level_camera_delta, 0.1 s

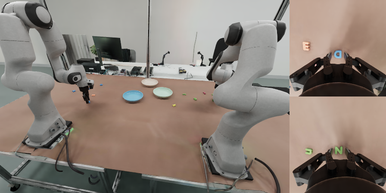R 662 599 931, 0 100 0, -41 0 -91, 47. L -518 600 900, 0 100 0, 26 0 -97, 46. Camera 625, 0 53 85, 100 0 0

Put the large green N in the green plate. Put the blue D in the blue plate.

R501504501500500500496 L501504501500500500496
